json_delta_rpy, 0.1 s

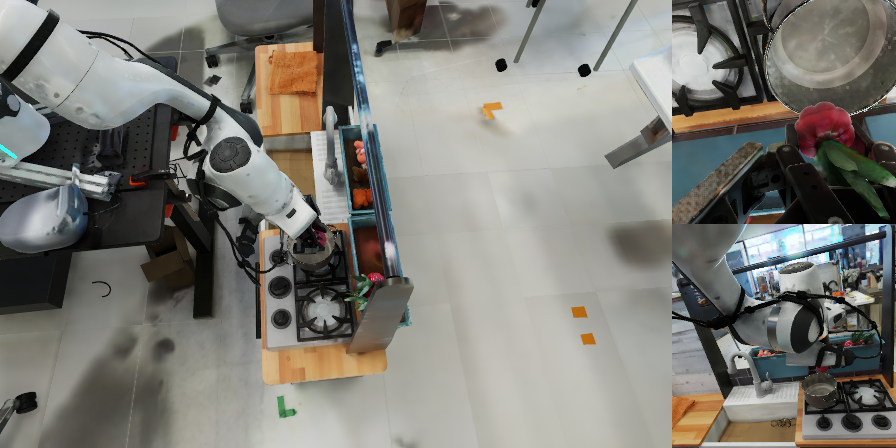R 713 -300 262, 39 -5 -92, 14 99 1, 42. Camera 717 -680 1100, 4 44 -90, 100 -7 1

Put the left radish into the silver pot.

{"arm": {"position": {"x": -0.2, "y": 0.3, "z": -12.0}, "grip": 0.02}}
